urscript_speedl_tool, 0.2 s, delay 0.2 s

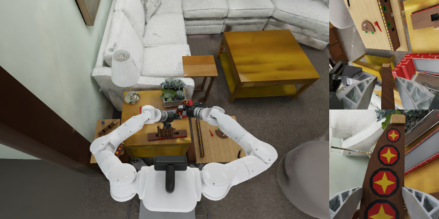R 103 1084 606, -64 60 48, 59 78 -19, 58. L 86 1092 562, 67 68 29, -74 62 25, 27. Camera 1389, -1 87 50, 100 1 0

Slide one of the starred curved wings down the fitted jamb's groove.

speedl(in_tool([0.000, 0.000, 0.000, 0.00, 0.00, 0.00]), a=5) # right
rq_move(216) # right
speedl(in_tool([-0.005, 0.001, -0.002, -0.01, -0.01, 0.01]), a=5) # left
rq_move(255) # left
